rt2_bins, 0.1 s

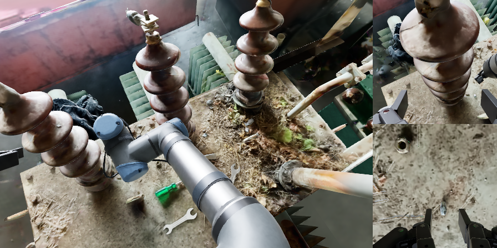R 466 155 41, 0 -1 -100, -64 77 0, 35. L 374 345 433, 49 2 -87, 1 -100 -2, 87. Camera 250 -44 857, 39 -3 -92, -4 -100 2

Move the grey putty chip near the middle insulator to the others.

0 128 128 128 128 128 128 153 128 128 128 128 128 128 1
